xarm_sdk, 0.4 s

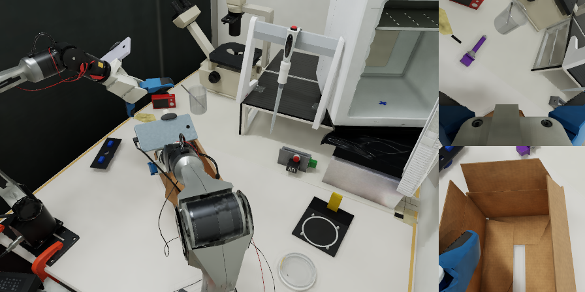R 280 46 123, 39 59 -70, 80 -60 -6, 33. L 425 163 220, 66 -24 -71, 41 -68 61, 45. Camera -208 -416 820, 63 35 -69, 48 -88 -1
right.set_servo_cartesian([280.1, 46.0, 122.6, -175.0, -45.0, 49.6])
right.set_gripper_position(197)
left.set_servo_cartesian([425.0, 163.4, 220.4, 139.1, -20.5, 48.0])
left.set_gripper_position(267)

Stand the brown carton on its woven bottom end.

right.set_servo_cartesian([282.5, 46.7, 128.5, -175.0, -45.7, 49.0])
right.set_gripper_position(203)
left.set_servo_cartesian([425.2, 163.4, 220.6, 139.1, -20.6, 48.0])
left.set_gripper_position(273)
